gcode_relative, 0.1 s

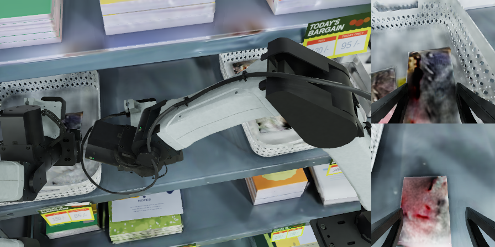R 259 78 34, 67 -5 -74, -2 -100 5, 85. L 304 256 50, 78 -16 -61, -20 -98 0, 66. Camera -205 86 695, 60 -12 -79, -19 -98 0

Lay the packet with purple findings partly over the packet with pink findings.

T1 G91 G1 X1.8 Y-10.3 Z6.9 A-0.1 B-1.7 C-0.2 S86.4
T2 G91 G1 X-2.2 Y-1.1 Z9.0 A0.3 B-0.9 C0.4 S63.4
